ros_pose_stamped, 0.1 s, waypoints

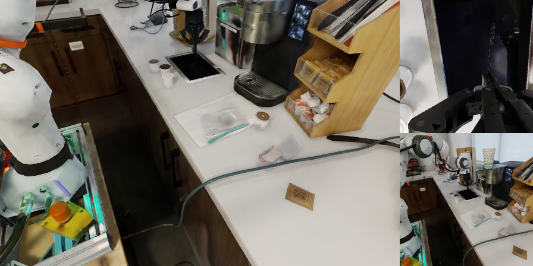R 597 331 87, 0 0 -100, 99 -12 0, 1. Camera 170 -541 483, 34 66 -67, 89 -46 0
pose: {position: {x: 0.5973, y: 0.3313, z: 0.0866}, orientation: {x: 0.750, y: 0.662, z: 0.000, w: 0.000}}
gripper: {position: 0.0014}

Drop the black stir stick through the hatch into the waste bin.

pose: {position: {x: 0.6124, y: 0.3635, z: 0.0491}, orientation: {x: 0.758, y: 0.652, z: -0.001, w: -0.002}}
gripper: {position: 0.0000}
